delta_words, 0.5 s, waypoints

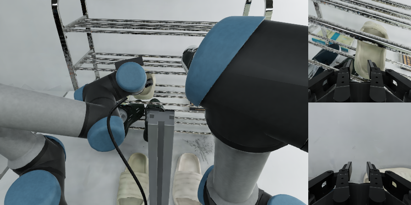R 417 509 551, -1 100 -1, -12 -1 -99, 30. L -75 406 694, -6 59 81, 97 -15 18, 30. Camera 693, 0 57 82, 100 0 0

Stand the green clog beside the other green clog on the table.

R right 0 tipaway 0 L left 5 up 11 away 10 tipaway 3 cw 5 tipleft 9 open 1
